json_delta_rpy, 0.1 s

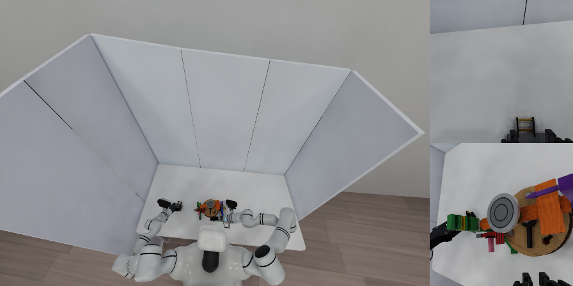R 261 0 107, 16 62 -77, 1 -78 -63, 17. L 375 284 55, 61 -19 -77, -28 -96 1, 43. Camera -51 -41 1334, 63 2 -77, 2 -100 -2

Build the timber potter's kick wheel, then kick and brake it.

{"right": {"grip": 0.27}}
